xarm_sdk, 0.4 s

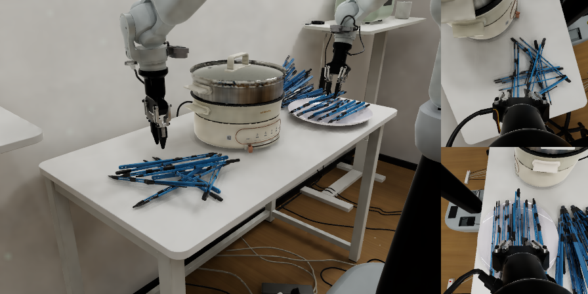R 490 -369 76, -7 35 -93, 100 -2 -8, 27. L 595 359 90, -3 0 -100, -95 30 3, 37. Camera -132 948 483, 61 -69 -40, -75 -66 0
right.set_servo_cartesian([490.3, -368.6, 76.4, -175.1, -20.5, 87.2])
right.set_gripper_position(252)
left.set_servo_cartesian([594.7, 359.4, 90.4, 178.2, -0.7, -107.4])
left.set_gripper_position(351)

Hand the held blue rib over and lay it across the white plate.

right.set_servo_cartesian([491.1, -382.1, 57.2, -174.9, -20.2, 87.1])
right.set_gripper_position(0)
left.set_servo_cartesian([603.7, 371.8, 75.4, 178.0, 0.0, -108.2])
left.set_gripper_position(361)
